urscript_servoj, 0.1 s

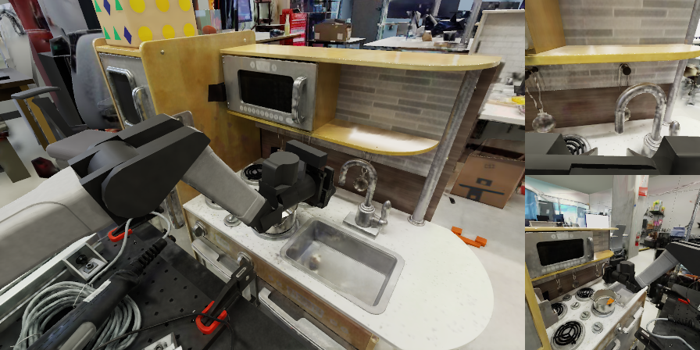R joints -6 168 112 51 1 1, 699 -75 186, 99 -13 -10, -13 -99 -2, 39. Camera 202 -311 575, 62 57 -54, 66 -75 -4
servoj([-0.1021, 2.9317, 1.9503, 0.8843, 0.0247, 0.0176])
rq_move(121)

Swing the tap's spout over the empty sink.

servoj([-0.1116, 2.9610, 2.0239, 0.8408, 0.0243, 0.0070])
rq_move(117)
